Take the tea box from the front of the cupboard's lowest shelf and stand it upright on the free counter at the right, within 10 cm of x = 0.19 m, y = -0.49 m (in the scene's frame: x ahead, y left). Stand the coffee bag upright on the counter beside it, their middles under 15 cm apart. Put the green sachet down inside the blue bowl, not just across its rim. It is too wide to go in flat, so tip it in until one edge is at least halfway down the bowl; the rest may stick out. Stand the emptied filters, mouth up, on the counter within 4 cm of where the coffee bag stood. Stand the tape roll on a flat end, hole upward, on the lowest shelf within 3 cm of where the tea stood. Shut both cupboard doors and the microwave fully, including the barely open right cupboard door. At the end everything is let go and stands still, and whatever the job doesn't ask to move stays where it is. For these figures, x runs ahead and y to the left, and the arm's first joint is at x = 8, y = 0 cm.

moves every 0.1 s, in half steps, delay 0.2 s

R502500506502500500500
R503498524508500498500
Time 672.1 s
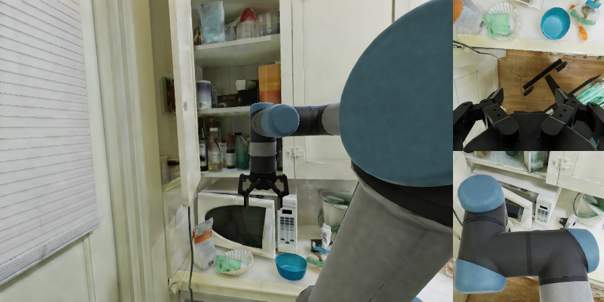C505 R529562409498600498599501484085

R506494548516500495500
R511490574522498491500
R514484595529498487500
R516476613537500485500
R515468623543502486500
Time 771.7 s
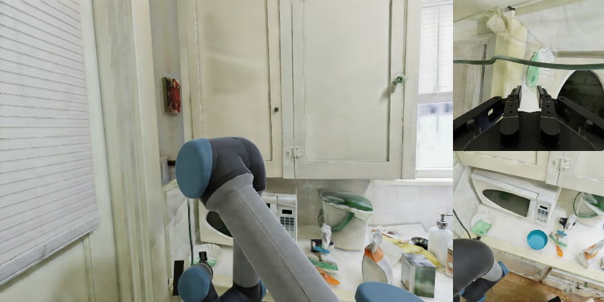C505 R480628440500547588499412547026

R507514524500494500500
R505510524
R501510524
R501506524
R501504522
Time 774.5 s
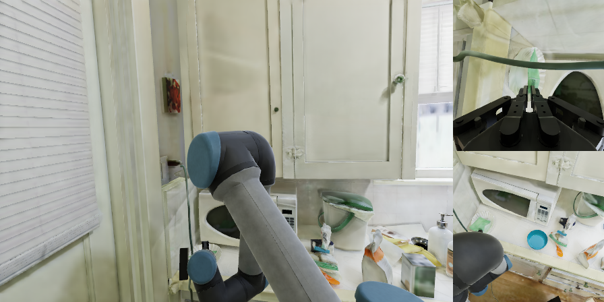C505 R481622450495547588497412547005

R500470500
R500470500
R500468500
R500462502
R500472502
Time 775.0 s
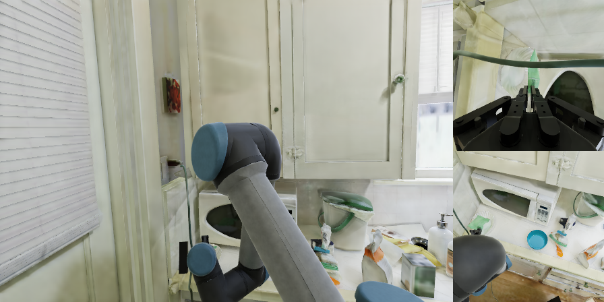C505 R481617450495547588497412547005

R500484500
R500494498
R500496500
R500494500
R500494500
R500496500
hold
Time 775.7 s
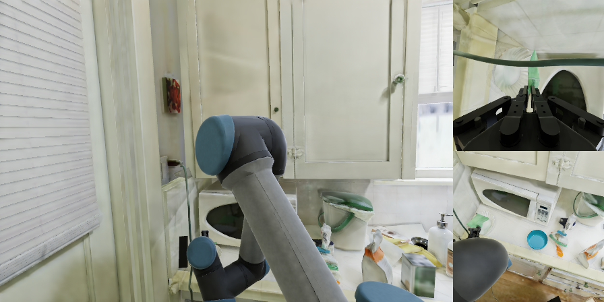C505 R481613450495547588497412547005

hold
R508496502498502502495
R536486511492510508495
R575474519485524513495
R617462521481536521495
R648460512477548527495
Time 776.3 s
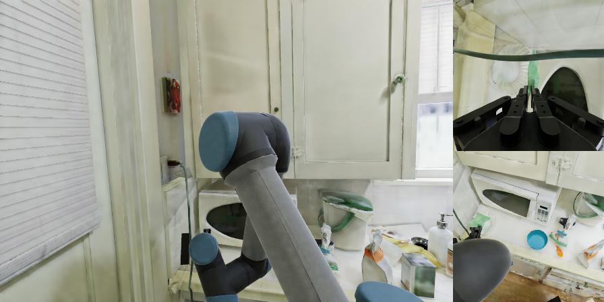C505 R484611451497549587501413550005

R672462497475556531495
R681472473475562533495
R680482449477564535495
R665494430479566535495
R643504420483562531496
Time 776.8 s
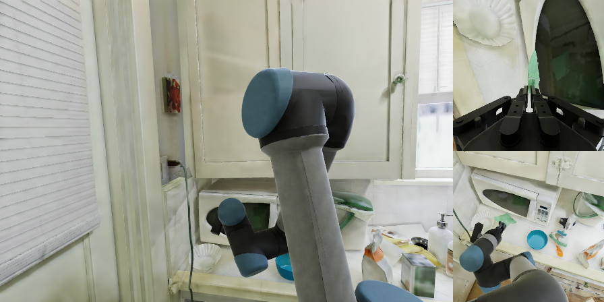C505 R520604450517566573541428556005

R615512420485556525496
R585514431489544520496
R550510454493528514496
R521506479498512506496
R504504494
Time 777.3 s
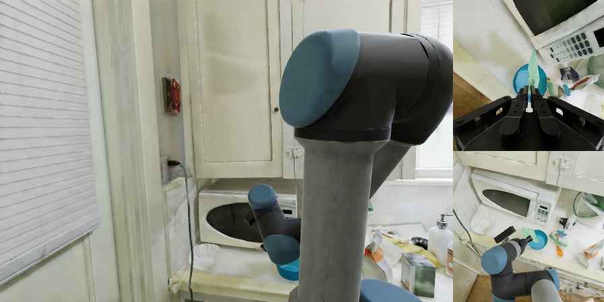C505 R547605435529579554575446539005

hold
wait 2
R504512502
R506524504500502500496
R508530504
R506530502502502500496
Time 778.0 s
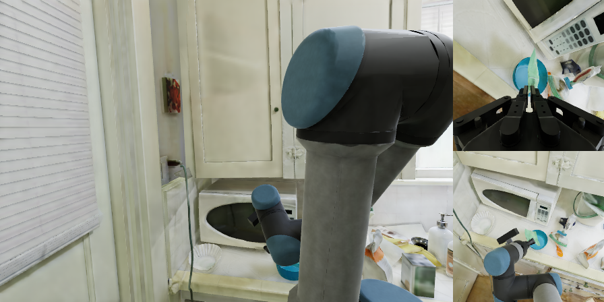C505 R550606432530580552578448535005

R506532500
R504534500
R504522500
R502520500
R502522500
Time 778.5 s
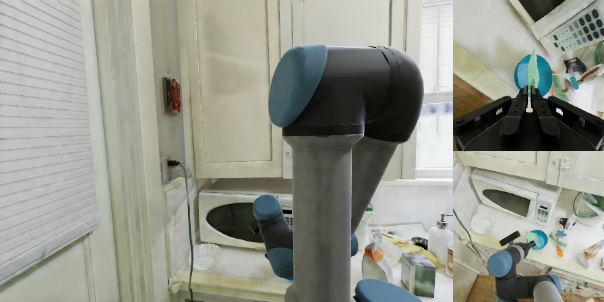C505 R551612433530580552578448534005

R502526498
R502522498
R500512498
R500506500
R500502500500502502522
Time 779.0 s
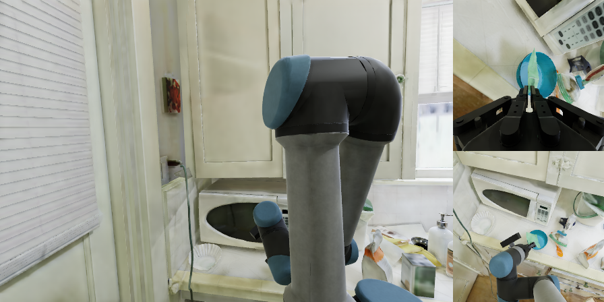C505 R551617433530580552578448534005

R500502500500502500522
R500500500500500500521
R500500500500500500508
hold
hold
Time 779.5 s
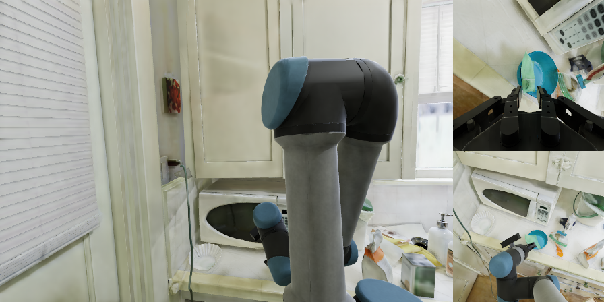C505 R551618433530580552579448534027

hold
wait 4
R496490496
R494480490
R491470486
R493472486
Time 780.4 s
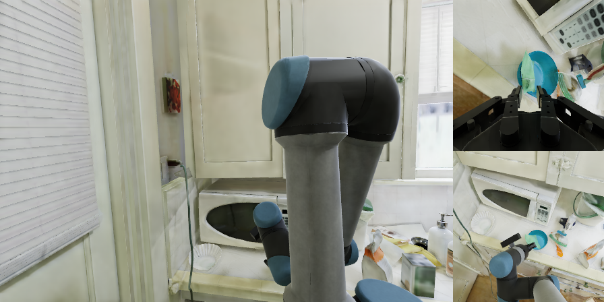C505 R551617432530580552579448533026

R492472488
R492472490
R492470488
R492468488
R494478494
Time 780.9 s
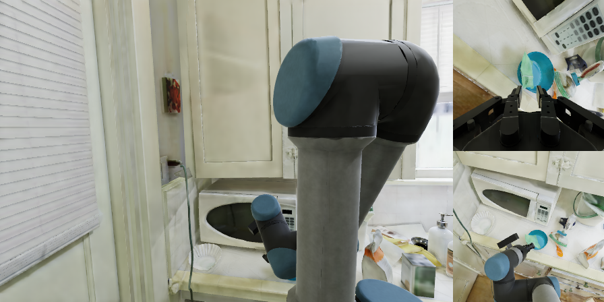C505 R549611429530580552579449533026

R494478494500500500534
R492476492500500500534
R490468488502500500532
R490470488502500500519
R494480492502500500508
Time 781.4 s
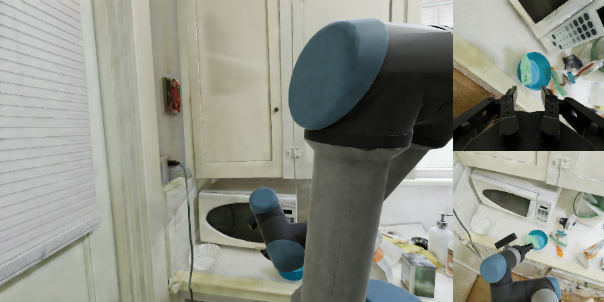C505 R548606427530580551579449534041

R498488498
hold
hold
hold
hold
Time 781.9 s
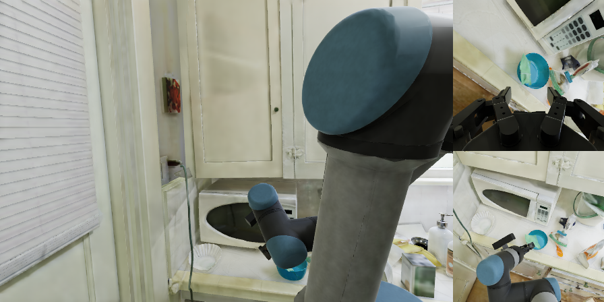C505 R547603425530580552579448533060

hold
hold
hold
hold
hold
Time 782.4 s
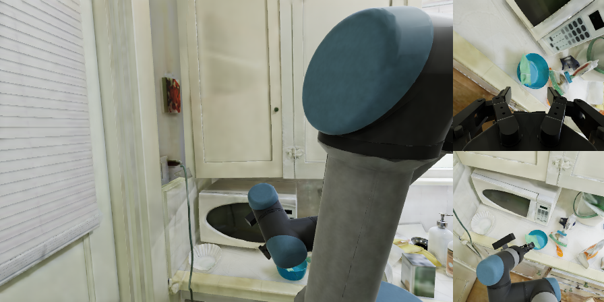C505 R547602425530580552579448533060

hold
hold
hold
hold
hold
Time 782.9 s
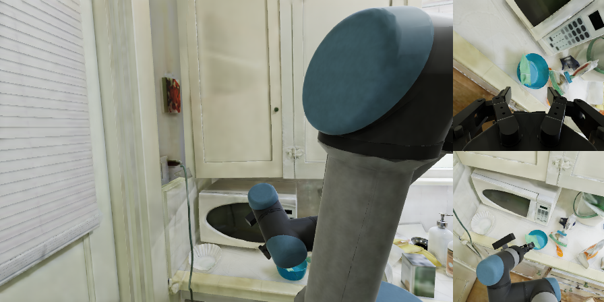C505 R547602425530580552579448533060

done
